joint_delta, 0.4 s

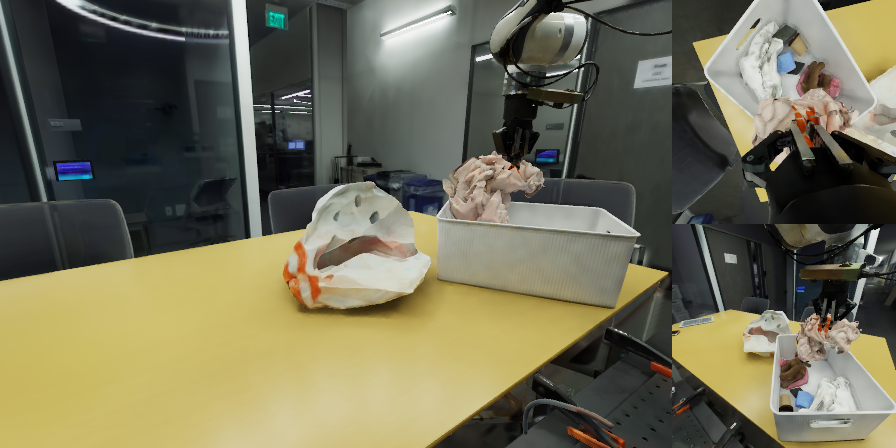R joints -14 9 -9 -110 2 119 -18, 546 -226 268, 2 3 -100, 11 99 3, 19. Camera 2 560 341, 86 -45 -25, -46 -89 -1

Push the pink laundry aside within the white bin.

R501562513500485561375481
